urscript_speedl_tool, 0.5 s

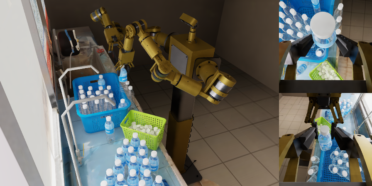R -129 630 1321, 33 64 -69, -91 0 -42, 46. L -110 720 1286, -17 91 38, 91 -1 42, 56. Camera 1110, 0 56 83, 100 0 0

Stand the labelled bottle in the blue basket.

speedl(in_tool([-0.008, 0.000, 0.084, 0.01, -0.01, 0.00]), a=5) # right
rq_move(216) # right
speedl(in_tool([0.000, 0.000, 0.000, 0.00, 0.00, -0.01]), a=5) # left
rq_move(137) # left
